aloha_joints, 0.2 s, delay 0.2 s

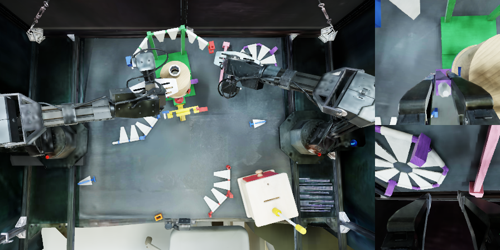R joints -34 17 20 -40 59 -83, 311 -214 61, 46 -30 -83, 32 93 -16, 37. L joints 12 13 11 35 71 -104, 189 106 126, 53 11 -84, 20 -98 0, 14. Camera -20 6 857, 9 -2 -100, -1 -100 2
[0.208, 0.228, 0.187, 0.616, 1.234, -1.816, 0.23, -0.587, 0.304, 0.358, -0.692, 1.033, -1.453, 0.60]

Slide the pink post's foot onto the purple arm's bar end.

[0.208, 0.228, 0.187, 0.616, 1.234, -1.816, 0.22, -0.601, 0.317, 0.346, -0.750, 0.951, -1.467, 0.61]
